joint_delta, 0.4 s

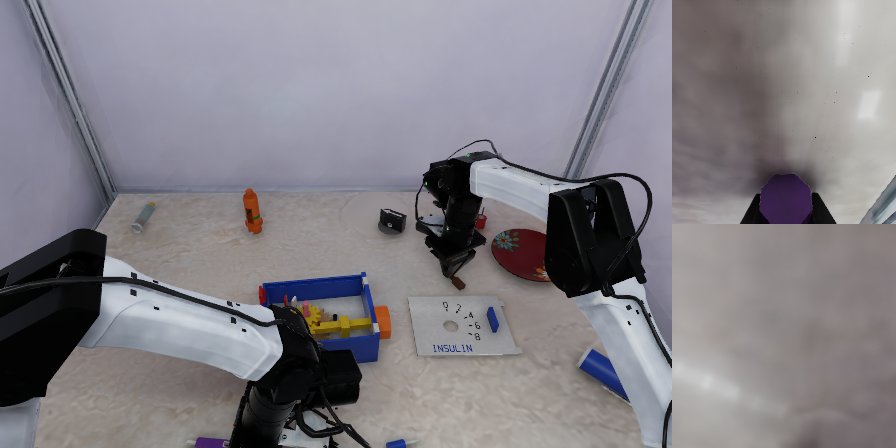R joints 20 147 129 -72 0 -7, 459 -220 13, 0 0 -100, 47 -88 0, 8. L joints -72 116 73 -63 -7 22, 111 134 16, 2 30 -95, -100 9 1, 22. Camera -169 10 665, 77 0 -64, 0 -100 0

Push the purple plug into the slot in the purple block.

R500503508495500500496 L500500500500500500497
